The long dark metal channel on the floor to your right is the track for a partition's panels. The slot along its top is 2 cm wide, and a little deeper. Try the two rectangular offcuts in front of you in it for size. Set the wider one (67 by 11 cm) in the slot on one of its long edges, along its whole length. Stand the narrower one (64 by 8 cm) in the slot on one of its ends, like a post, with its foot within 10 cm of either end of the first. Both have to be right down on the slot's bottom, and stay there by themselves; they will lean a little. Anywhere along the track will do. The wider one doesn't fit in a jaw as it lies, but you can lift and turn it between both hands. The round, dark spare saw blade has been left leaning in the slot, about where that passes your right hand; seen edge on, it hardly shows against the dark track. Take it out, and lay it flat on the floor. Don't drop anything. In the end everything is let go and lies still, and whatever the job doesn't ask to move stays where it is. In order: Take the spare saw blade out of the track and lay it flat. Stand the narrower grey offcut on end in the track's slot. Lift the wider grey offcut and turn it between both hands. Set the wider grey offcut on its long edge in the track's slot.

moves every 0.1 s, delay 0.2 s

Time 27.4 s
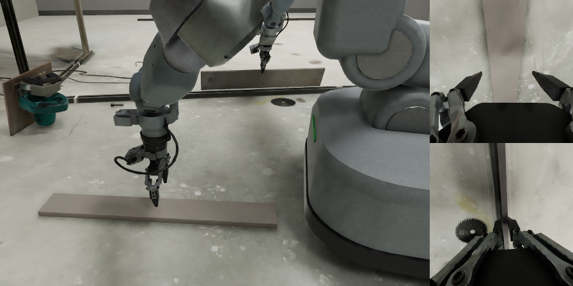C528 R563612660496595529489470595011e583477574 L465634423499600501508499600102e501510354

R501510498 L501525497
R500510499 L501514498
R500510501 L502505498
R501509502 L501501500e494494503
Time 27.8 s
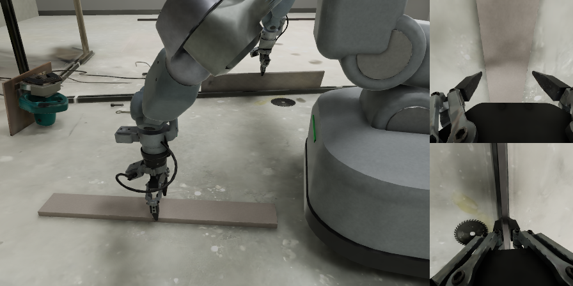C528 R563615659496595529489470595011e582481573 L464643423499600501507500600102e501514359

R502507502 Le492493503
R501506502 L499500500500501500460
R501505501 L500500501500501500460
R500504501 L501500501500500500470
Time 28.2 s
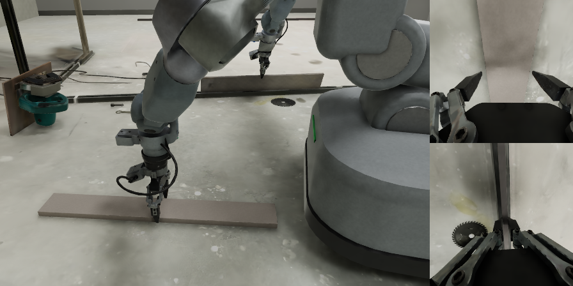C528 R563618660496596529489470595011e580486572 L464644422500600500507500600097e500513360

R501503501 L501500500500500500480
R500503501 L501500500500500500480
R500502500 L501500500500500500480e495495502
R500502500 Le496496502
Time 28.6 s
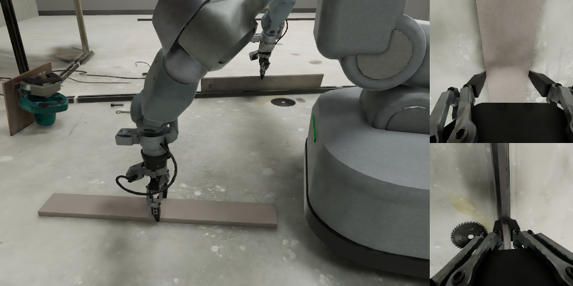C528 R563619661496596529489471595011e579489571 L464643422499600500507500600083e500512360

R500503499
R500503499
R500502499
R500502499
